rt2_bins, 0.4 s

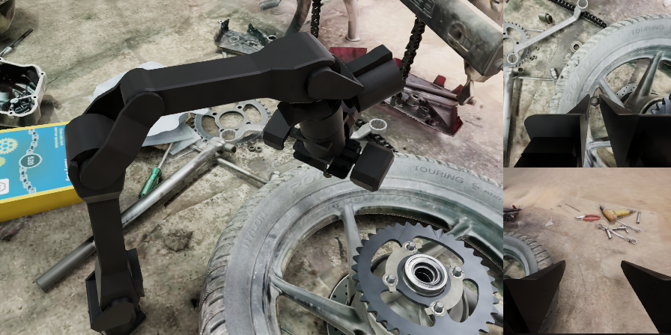R 351 -396 274, 75 2 -66, 1 -100 -2, 86. L 339 236 194, 38 2 -93, 8 -100 1, 11. Camera -117 22 695, 54 44 -71, 63 -78 -1

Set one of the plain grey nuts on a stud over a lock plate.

0 128 128 128 128 128 128 0 88 61 145 128 127 37 237
